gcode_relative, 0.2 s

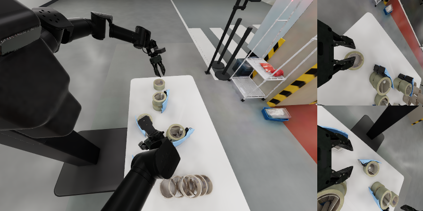R 360 -62 86, -29 44 -85, 82 57 1, 64. L 492 479 93, 34 -40 -85, -77 -64 -1, 33. Camera 403 -301 717, 5 60 -80, 100 -7 0

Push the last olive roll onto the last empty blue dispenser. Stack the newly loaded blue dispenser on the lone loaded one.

T1 G91 G1 X3.3 Y-51.9 Z1.7 A-0.1 B0.0 C2.1 S64.5
T2 G91 G1 X1.1 Y4.0 Z-8.5 A0.0 B0.0 C-0.1 S33.8
